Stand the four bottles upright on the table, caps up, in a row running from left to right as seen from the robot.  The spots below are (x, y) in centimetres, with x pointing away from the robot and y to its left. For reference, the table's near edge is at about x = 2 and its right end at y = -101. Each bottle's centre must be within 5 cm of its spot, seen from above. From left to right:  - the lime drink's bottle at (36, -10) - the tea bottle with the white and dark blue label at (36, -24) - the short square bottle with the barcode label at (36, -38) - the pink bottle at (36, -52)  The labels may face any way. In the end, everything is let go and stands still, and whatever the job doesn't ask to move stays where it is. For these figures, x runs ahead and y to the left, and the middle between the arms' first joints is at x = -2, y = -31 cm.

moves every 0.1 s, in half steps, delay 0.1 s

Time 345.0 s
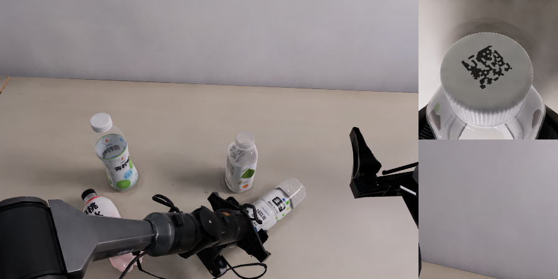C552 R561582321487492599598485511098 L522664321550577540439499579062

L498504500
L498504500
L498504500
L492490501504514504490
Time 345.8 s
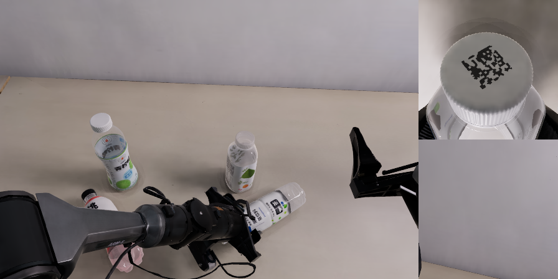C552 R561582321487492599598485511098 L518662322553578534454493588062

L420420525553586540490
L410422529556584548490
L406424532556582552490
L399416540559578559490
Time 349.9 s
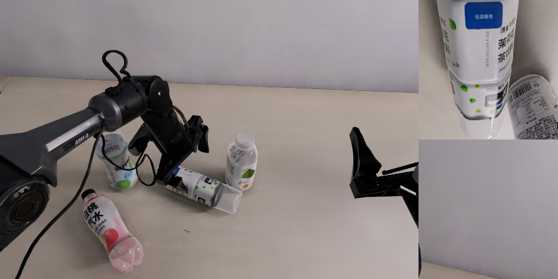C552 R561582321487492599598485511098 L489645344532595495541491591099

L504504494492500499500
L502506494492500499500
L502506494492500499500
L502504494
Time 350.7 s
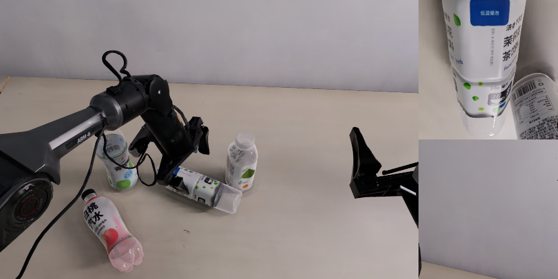C552 R561582321487492599598485511098 L490646343533594492540494591099

hold
L512516497
L524532494
L536558493498502500500
L543578488498504500500
L539582489498504500500
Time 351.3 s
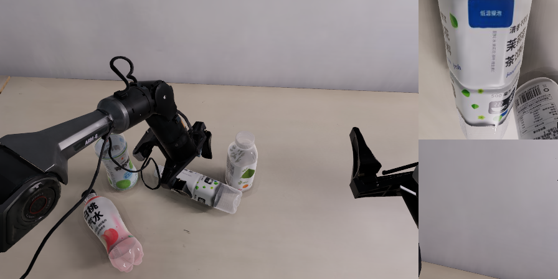C552 R561582321487492599598485511098 L492651343533594490541496591099

L529576492498504500500
L518556497
L510538497500502502500
L502520500500500504460
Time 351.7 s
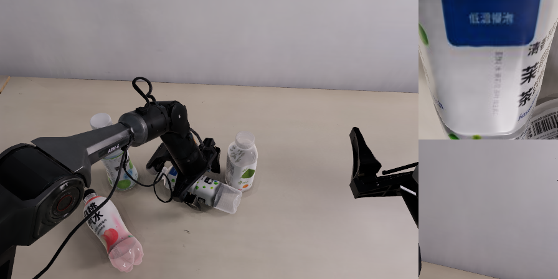C552 R561582321487492599598485511098 L496662341532594486542499591099

L496508500500500504460
L498502502502500502460
L498500504504500502460
L500500504504500502460
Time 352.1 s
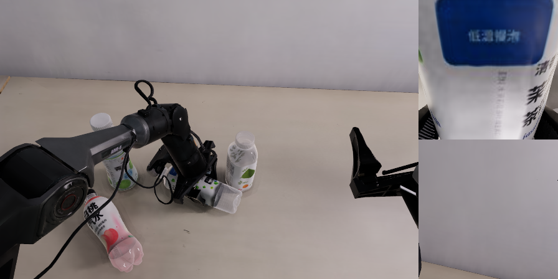C552 R561582321487492599598485511098 L496664341532594486542500591063

L500500504504500502460
L496486504520510502460
L493472507536520503490
L488446503560536501490
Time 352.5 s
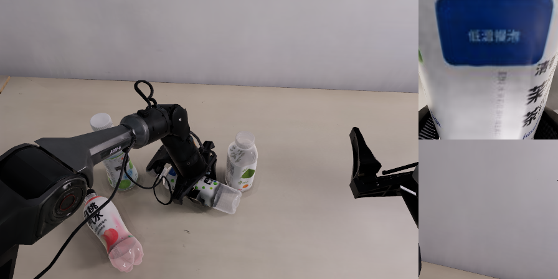C552 R561582321487492599598485511098 L495663341530594488543498590062

L492420501578550498490
L496414504590564495490
L503416512594572494490
L506426522596570496490
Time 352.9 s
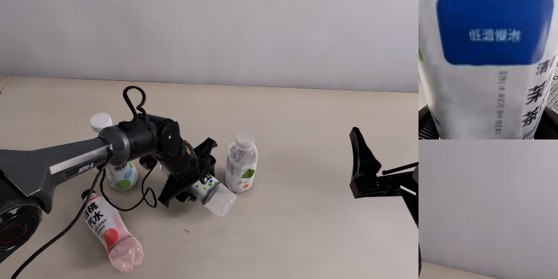C552 R561582321487492599598485511098 L493653340532593516565466568062

L506430528594566496490
L493436533597556504490
L479440538597548510490
L467448539600530522490
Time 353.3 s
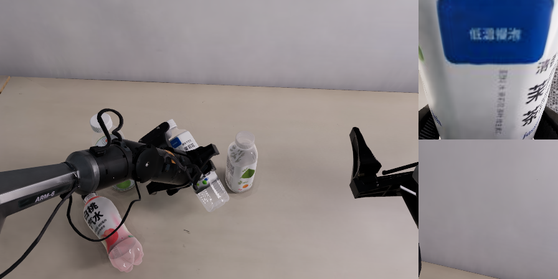C552 R561582321487492599598485511098 L492645343543579544581445519062

L459454537601516532490
L451474534596498546490
L444488531591482557490
L450516524575472562490
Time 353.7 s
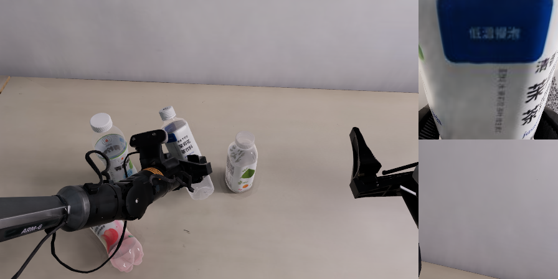C552 R561582321487492599598485511098 L487641347538556574590460484062

L453542516563466565490
L470544506542474549490
L486534501527482532490
L498508502515492513490
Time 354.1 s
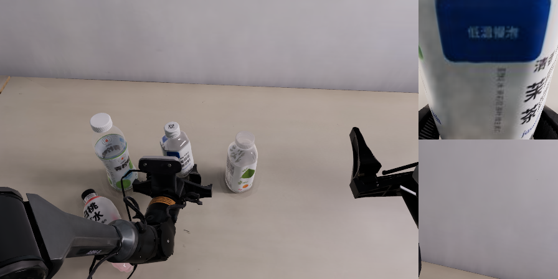C552 R561582321487492599598485511098 L482649349512538592599495489062

L498502502509496507490
L496502500504498504490
L496502500
hold
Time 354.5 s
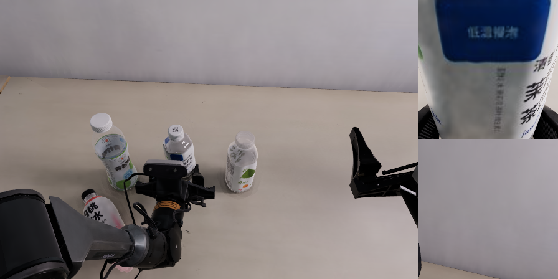C552 R561582321487492599598485511098 L482649350509534594600498491062

hold
hold
hold
hold
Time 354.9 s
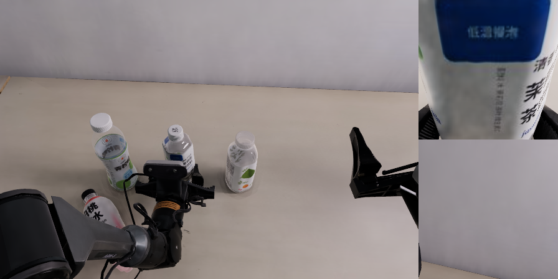C552 R561582321487492599598485511098 L482649350508533594600499491062

hold
hold
L502496500500500500538
L506490502502502498538
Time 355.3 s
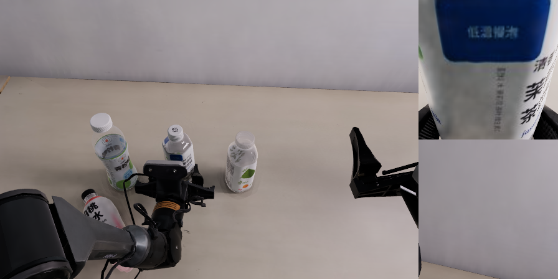C552 R561582321487492599598485511098 L482649350508533594600499492065

L506492502502502498531
L506492502502502498511
L506492502
L506492502
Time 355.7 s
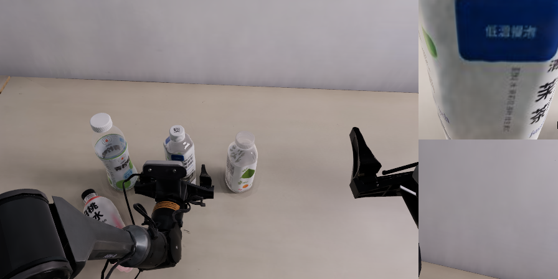C552 R561582321487492599598485511098 L482649350507533594600499492099

L510484495496510494500
L513476489489518493500
L507464465472528478500
L498454448459532465500
L482458431442528455500
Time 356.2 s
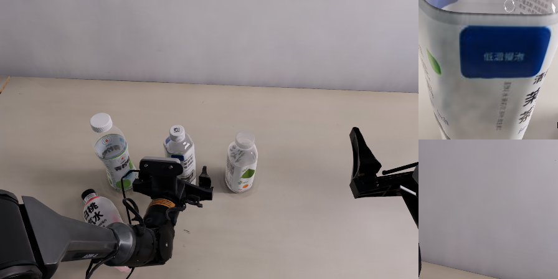C552 R561582321487492599598485511098 L482646347518541590598492483099

L472464422432526449500
L445476420422510456500
L421486420417496467500
L409492419416482481500
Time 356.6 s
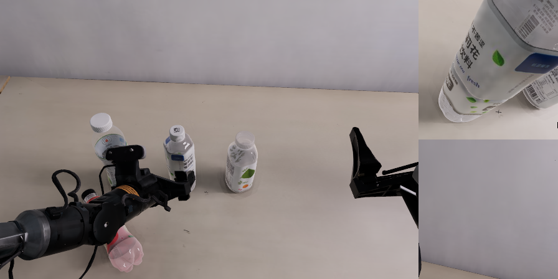C552 R561582321487492599598485511098 L476640336540562568590460485099

L435496439441482491500
L431492441440474497500
L417498439434464507500
L400504426421452512500
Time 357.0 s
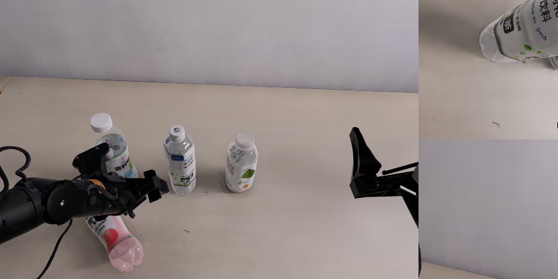C552 R561582321487492599598485511098 L463641326536582544588454513099

L402518426421450518500
L408528431427452520500
L438524451447464514500
L461520469463476509500
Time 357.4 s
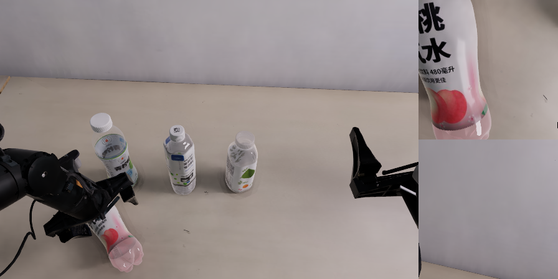C552 R561582321487492599598485511098 L449644316521597514582475552099

L481508486480488506500
L489502493490494503500
L494498496
L494498496
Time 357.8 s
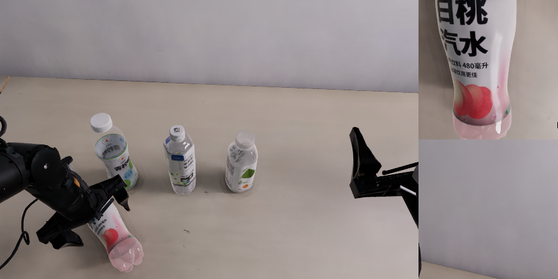C552 R561582321487492599598485511098 L446646314518598506578482560099

L494498496
L494496496
L496498498
hold
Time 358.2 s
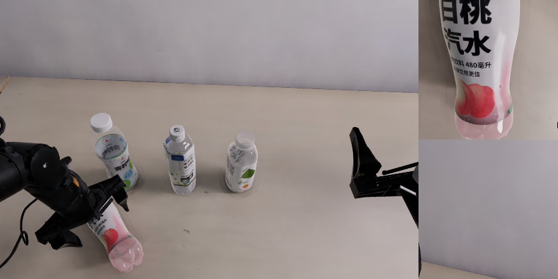C552 R561582321487492599598485511098 L446645313518598505578483560099

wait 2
L508516497500498498500
L518532497
L522558494500496498500
L524578494
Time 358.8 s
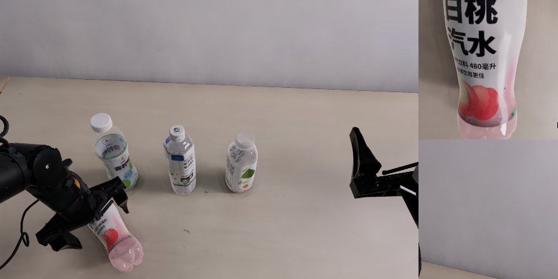C552 R561582321487492599598485511098 L446648313517599503578485561099

L522578498502498498500
L520570502504502498500
L514550505
L510534505504504500500
